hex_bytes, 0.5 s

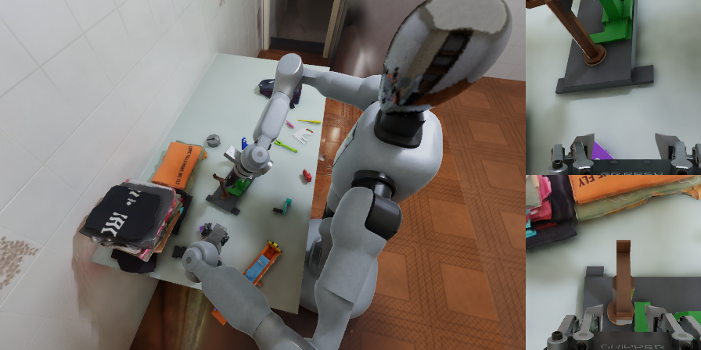R -157 889 572, -44 87 23, 48 1 88, 41. L -181 936 384, -3 76 65, 86 35 -38, 61. Camera 1041, 0 82 57, 100 0 0

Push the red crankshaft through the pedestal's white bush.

8007FF7FF8007FD80097858C82E5B562E54F8F1639
